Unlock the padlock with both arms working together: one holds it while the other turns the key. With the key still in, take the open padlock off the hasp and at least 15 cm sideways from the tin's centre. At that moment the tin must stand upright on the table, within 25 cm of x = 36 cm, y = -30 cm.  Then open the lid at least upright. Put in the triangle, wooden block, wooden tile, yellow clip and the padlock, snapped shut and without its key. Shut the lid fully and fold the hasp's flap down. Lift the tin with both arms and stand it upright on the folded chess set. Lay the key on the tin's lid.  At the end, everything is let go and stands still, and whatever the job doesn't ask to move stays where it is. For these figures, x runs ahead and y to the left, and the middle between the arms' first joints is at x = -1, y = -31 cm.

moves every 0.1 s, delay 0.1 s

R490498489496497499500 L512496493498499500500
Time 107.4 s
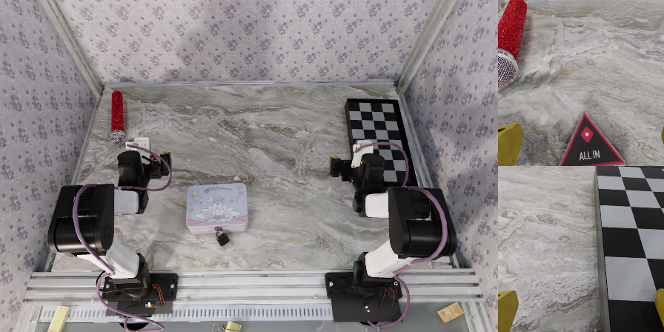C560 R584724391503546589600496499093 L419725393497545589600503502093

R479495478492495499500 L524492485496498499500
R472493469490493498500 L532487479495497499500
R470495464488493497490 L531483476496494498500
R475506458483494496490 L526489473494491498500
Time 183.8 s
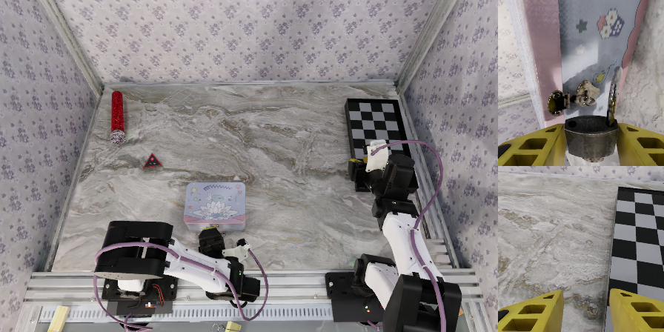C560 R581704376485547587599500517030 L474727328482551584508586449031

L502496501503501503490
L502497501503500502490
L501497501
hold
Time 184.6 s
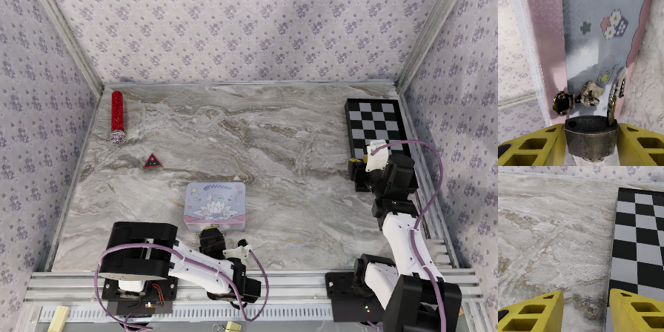C560 R581704376485547587599500517030 L475726328481549585505587451031

hold
hold
hold
L504499496
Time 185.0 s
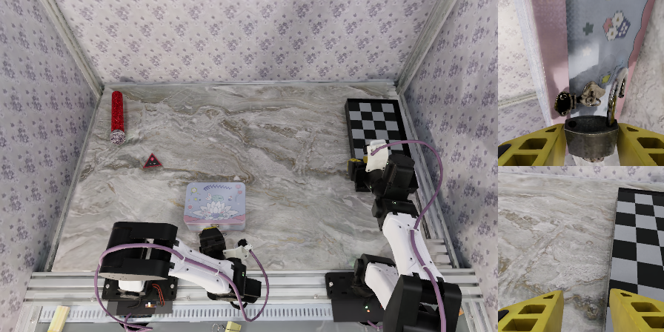C560 R581704376485547587599500517030 L475726328481548585506587452031

L506498493
L507498492
L503498493
L501499493
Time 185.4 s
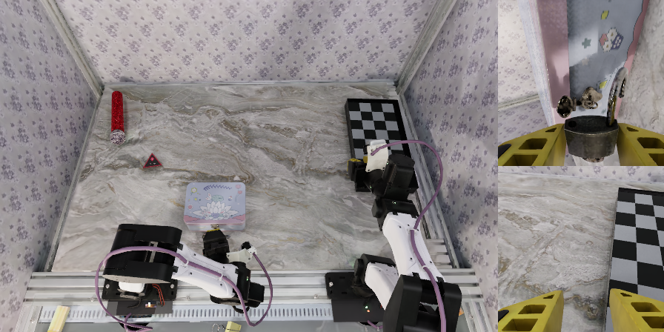C560 R581704376485547587599500517030 L478725326483548586506588453031

L500499493
L500500492
L499500492
L497501494497498501490
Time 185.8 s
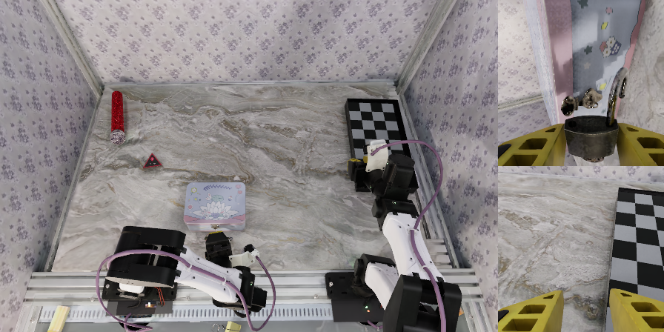C560 R581704376485547587599500517030 L479724324484547587506588454031

L496502496497498501490
L494503497497497501490
L494504497497497501490
L495504497497497501490
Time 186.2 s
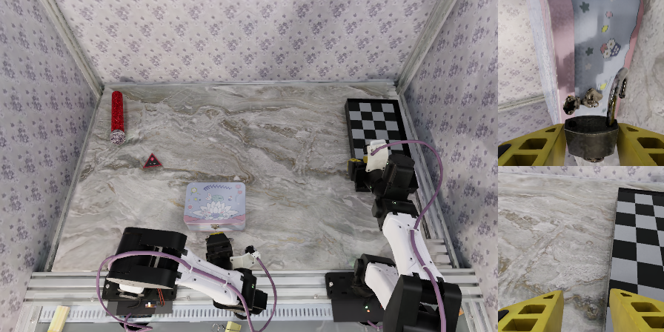C560 R581704376485547587599500517030 L480724324484546587506589454031

L495504497497498502490
L495504497496498502490
L495504497496498502490
L495504497496498502490
L495504497496498501490
L495504497496498502490
L495504497496498502490
L495504497496498502490
L495504497496498501490
L495504497496498501490
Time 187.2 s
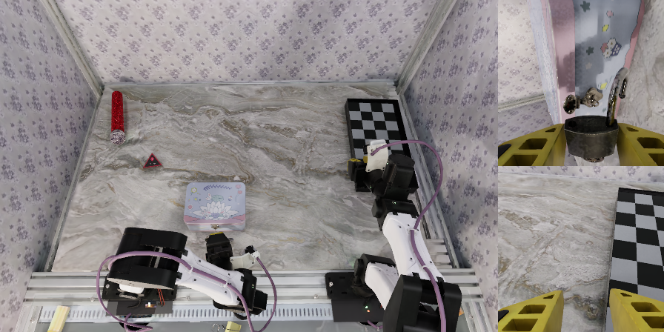C560 R581704376485547587599500517030 L480724323484546587506589454031

L495504498497498501490
L496503498497498501490
L496503498497498501490
L496503498497498501490
L496503498497498501490
L496503498497498501490
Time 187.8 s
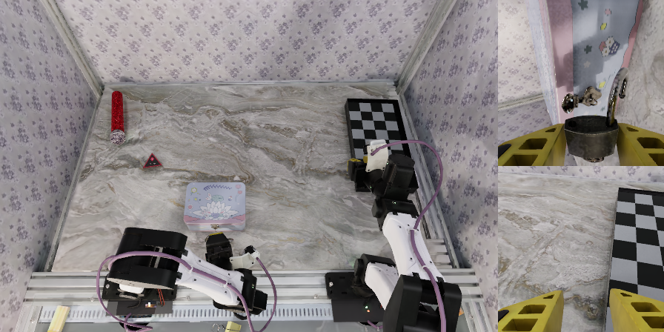C560 R581704376485547587599500517030 L480724323483547587506588454031

L496502498
L497501499
hold
hold
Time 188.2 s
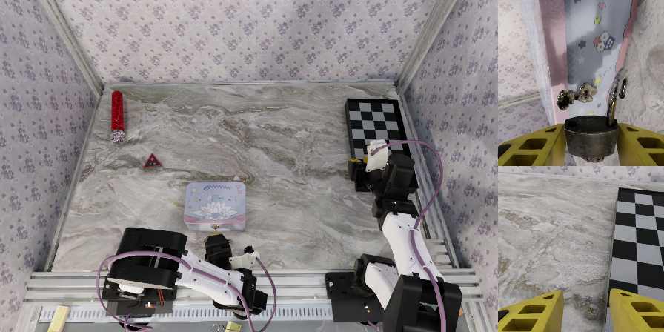C560 R581704376485547587599500517030 L479725323482548586506588452031

hold
L503486506498496497490
L506473511496492494490
L509466512495491491490
